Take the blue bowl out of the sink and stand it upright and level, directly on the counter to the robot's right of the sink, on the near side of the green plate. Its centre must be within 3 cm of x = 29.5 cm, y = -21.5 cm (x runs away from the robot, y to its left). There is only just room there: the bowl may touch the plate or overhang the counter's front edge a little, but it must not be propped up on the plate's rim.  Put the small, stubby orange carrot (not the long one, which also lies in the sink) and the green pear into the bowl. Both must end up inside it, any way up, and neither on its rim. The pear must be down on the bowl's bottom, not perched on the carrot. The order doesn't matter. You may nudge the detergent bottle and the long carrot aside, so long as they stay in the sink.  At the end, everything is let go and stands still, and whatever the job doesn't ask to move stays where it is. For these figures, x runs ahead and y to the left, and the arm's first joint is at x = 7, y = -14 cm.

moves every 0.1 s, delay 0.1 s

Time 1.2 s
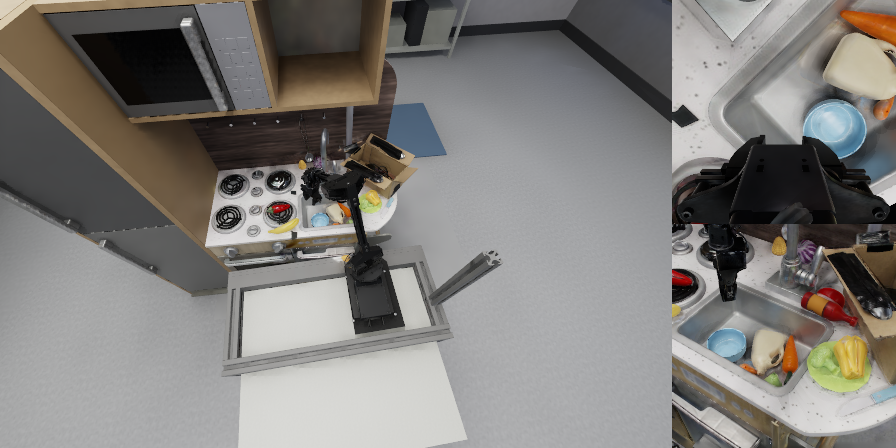C560 R468707400493600505420491559029

R503508495498506497500
R504508495498505497500
R503508495498506498500
R504508495499506498500
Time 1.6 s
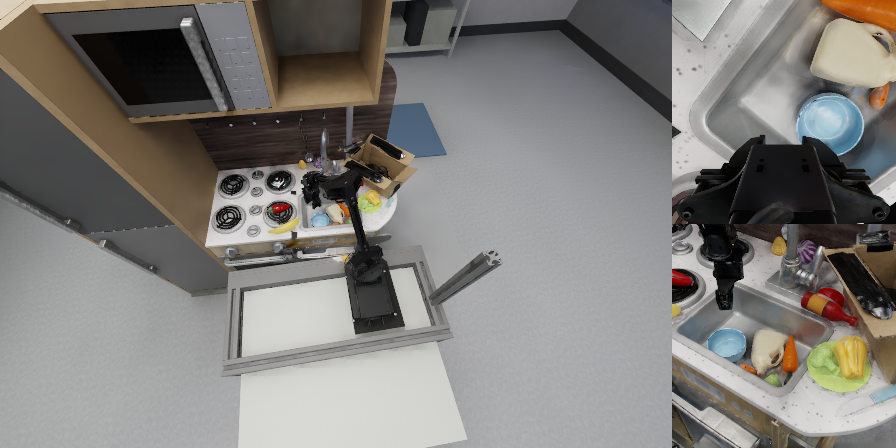C560 R469711398495600503426495567029

R504508495498506497500
R504508495498506497500
R504508495498506497500
R503505497499504498500
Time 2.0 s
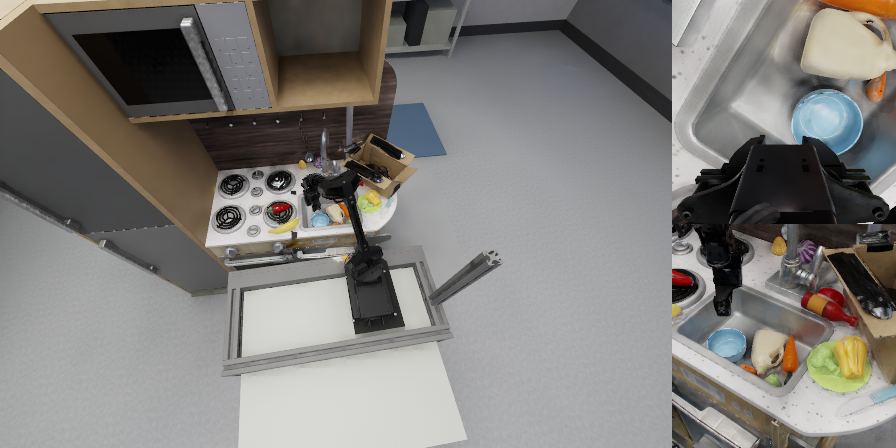C560 R469714397497600501432497573029

R503502498
R503501498
R503501498
R503501498
R503501498
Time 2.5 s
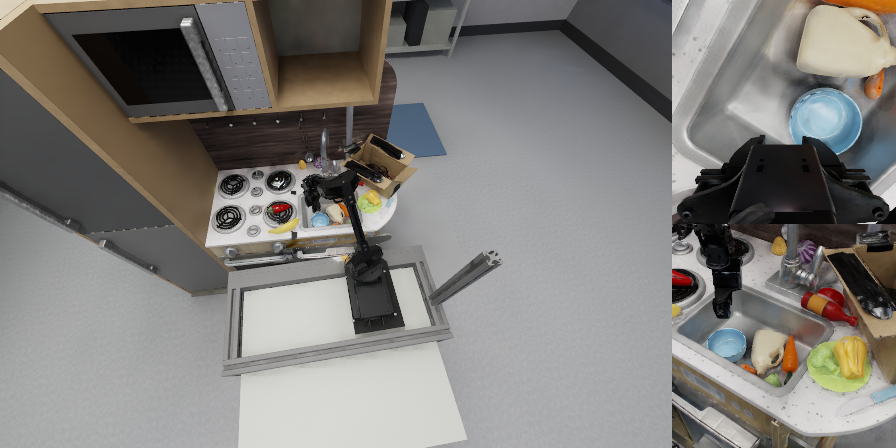C560 R469714397498600501434498575029

hold
hold
hold
R500511500
R500519500
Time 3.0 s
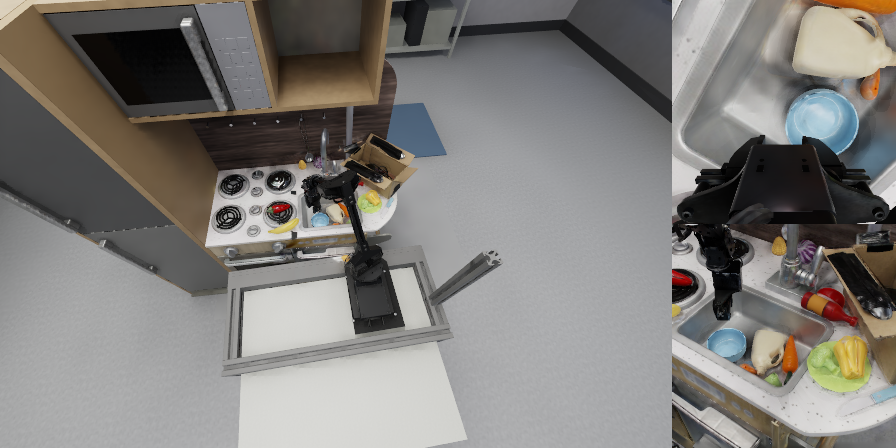C560 R470715397498600501434498575029

R501523499
R502515498
R501511499
R499511500
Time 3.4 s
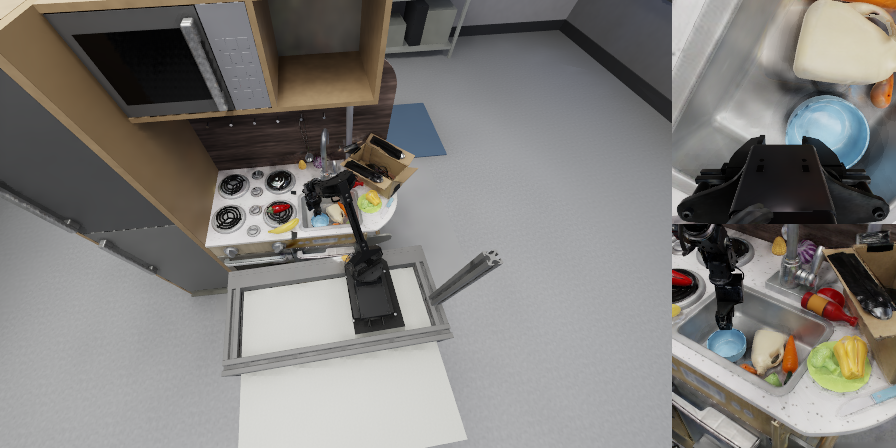C560 R470722397499600501434499575029

R500512499
R500511499
R500509500
R500508500
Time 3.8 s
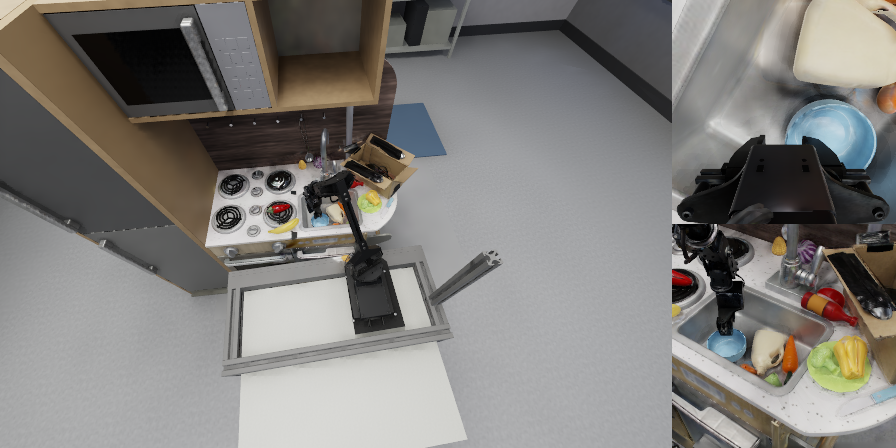C560 R470726396499600501434499575029

R500509500
R500508500
R500505500
hold
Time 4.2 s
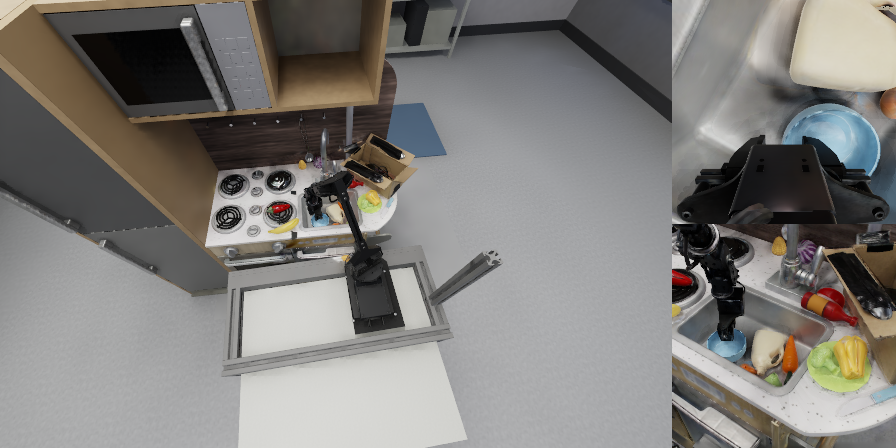C560 R470729396500600500434500575029

hold
hold
R499500501500500500471
R499500501500500500471
